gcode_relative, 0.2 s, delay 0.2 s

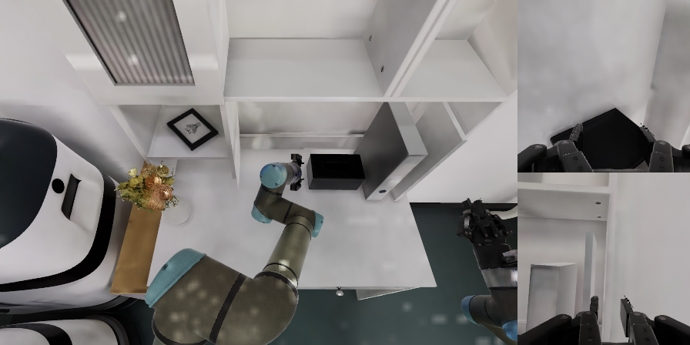R 589 -436 296, 100 1 8, 1 -100 3, 26. L 832 1 77, 51 -43 -74, 82 -1 57, 60. Camera 303 175 951, 51 0 -86, 0 -100 0

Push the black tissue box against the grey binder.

T2 G91 G1 X4.1 Y-13.5 Z-6.2 A0.0 B0.0 C0.0 S60.2
